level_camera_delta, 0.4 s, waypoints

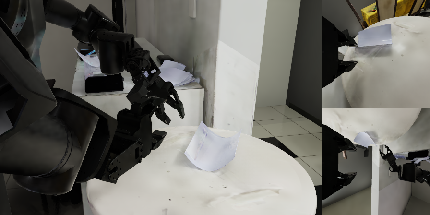R -2 250 617, 51 0 86, 0 -100 -1, 70. L 43 373 913, 52 85 -2, -80 50 34, 48. Camera 462, 0 35 94, 100 0 0

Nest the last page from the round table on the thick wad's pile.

R500500500500500500501 L545516463494503495495
